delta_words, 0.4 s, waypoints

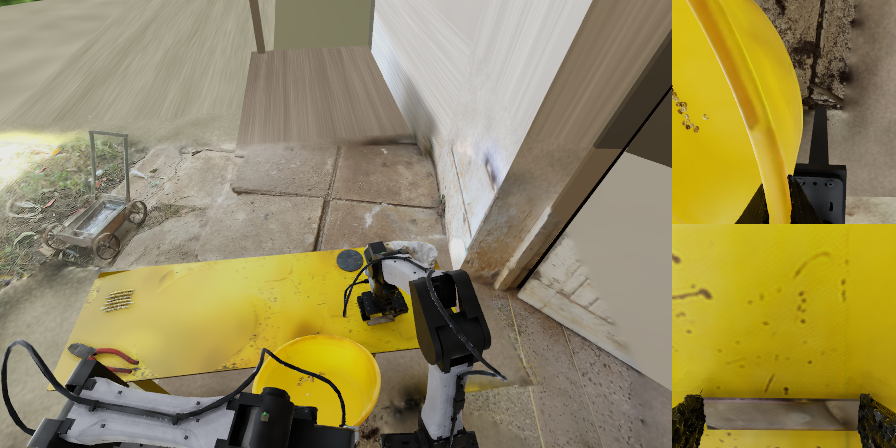R 125 853 425, 1 100 -1, 98 0 20, 77. L -54 693 105, 11 98 17, -6 18 -98, 8. Camera 868, 0 74 67, 100 0 0

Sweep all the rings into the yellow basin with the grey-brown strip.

R left 1 up 1 away 1 tipaway 0 close 40 L left 6 up 8 away 50 tipaway 10 ccw 3 tipleft 3 close 8
